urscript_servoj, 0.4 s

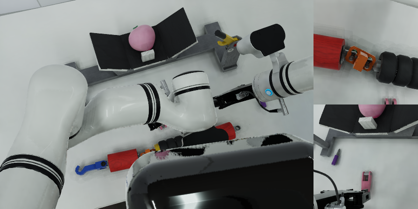R joints 32 64 -149 -106 -106 -27 -145, 301 -131 121, 25 52 -82, 32 -84 -43, 26. L joints -83 -121 152 60 124 72 -105, 312 -17 52, 25 7 -97, -24 97 0, 31. Camera 16 71 922, 36 -9 -93, -24 -97 0
servoj([0.5535, 1.1205, -2.6014, -1.8528, -1.8476, -0.4674, -2.5331]) # right
rq_move(136) # right
servoj([-1.4460, -2.1166, 2.6576, 1.0536, 2.1681, 1.2596, -1.8243]) # left
rq_move(108) # left

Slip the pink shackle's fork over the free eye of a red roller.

rq_move(133) # right
servoj([-1.4526, -2.1350, 2.7066, 1.0328, 2.1522, 1.2180, -1.8427]) # left
rq_move(106) # left
